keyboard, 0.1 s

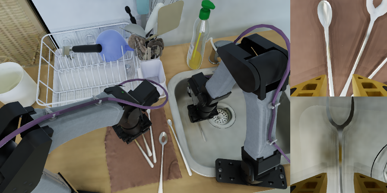R 175 853 361, -4 99 9, 97 1 25, 27. L -65 693 240, 5 100 5, 84 -7 55, 26. Camera 882, -4 88 48, 100 5 0

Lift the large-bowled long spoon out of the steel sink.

R> d1 f5 s6 k1 x1 L> a1 f3 s1 x1
